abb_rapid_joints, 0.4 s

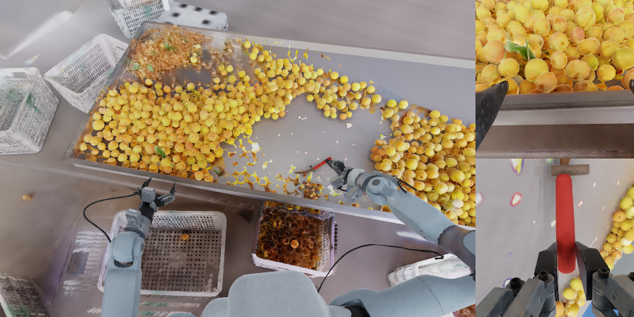R joints -104 -23 40 98 -13 6 2, 598 -381 447, 76 28 -58, 36 56 74, 17. L joints 77 -46 -51 -121 -45 37 11, 539 323 522, 92 -27 -29, -29 -96 -2, 101. Camera 54 55 1492, 50 -3 -87, -9 -100 -1
T_ROB_R: MoveAbsJ [-104.5,-22.9,40.4,97.7,-12.6,5.8,1.8], vmax, fine, tool0;
T_ROB_R: g_MoveTo 17.0;
T_ROB_L: MoveAbsJ [77.0,-45.8,-51.2,-120.6,-45.0,37.3,11.3], vmax, fine, tool0;
T_ROB_L: g_MoveTo 101.4;

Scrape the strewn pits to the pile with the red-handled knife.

T_ROB_R: MoveAbsJ [-98.0,-18.9,35.4,101.5,-16.1,5.8,0.0], vmax, fine, tool0;
T_ROB_R: g_MoveTo 0.0;
